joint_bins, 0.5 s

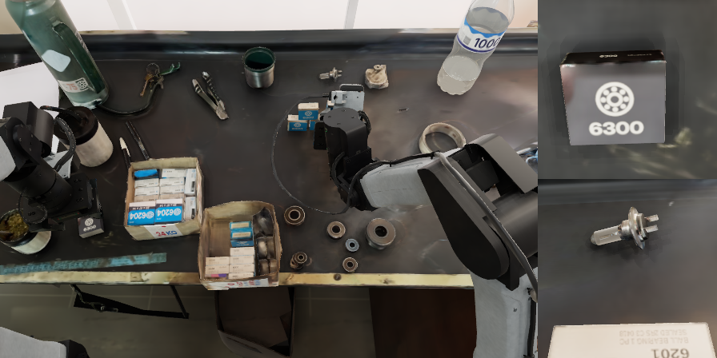R joints 29 124 63 40 28 11, 516 -115 69, 95 -2 -32, -2 -100 -1, 36. L joints 12 93 63 -59 0 -7, 274 369 69, 1 1 -100, 32 -95 0, 67. Camera -3 0 708, 49 3 -87, 2 -100 -3

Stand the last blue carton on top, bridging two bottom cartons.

128 132 132 127 129 128 82 128 128 129 128 128 128 173
